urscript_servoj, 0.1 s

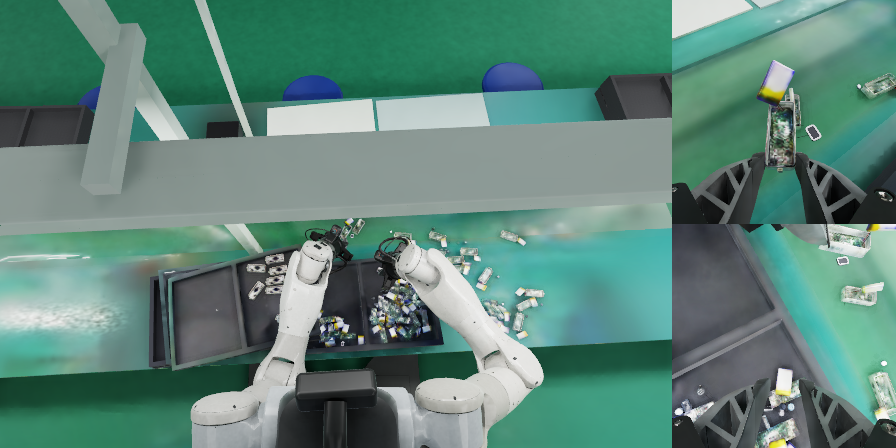R joints -71 -42 57 -108 -8 55 56, 395 -168 125, 25 29 -92, 89 -45 10, 25. L joints 76 -101 -75 -83 33 53 -34, 509 -39 100, 52 -39 -76, -59 -81 0, 22. Camera 78 -1 1315, 37 -2 -93, -6 -100 0
servoj([-1.2478, -0.7358, 0.9891, -1.8901, -0.1323, 0.9683, 0.9828]) # right
rq_move(177) # right
servoj([1.3256, -1.7677, -1.3099, -1.4433, 0.5806, 0.9260, -0.5885]) # left
rq_move(186) # left

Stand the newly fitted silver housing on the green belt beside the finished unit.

servoj([-1.2491, -0.7353, 0.9944, -1.8852, -0.1343, 0.9565, 0.9885]) # right
servoj([1.3213, -1.7418, -1.2807, -1.4402, 0.5213, 0.9313, -0.5480]) # left
rq_move(233) # left
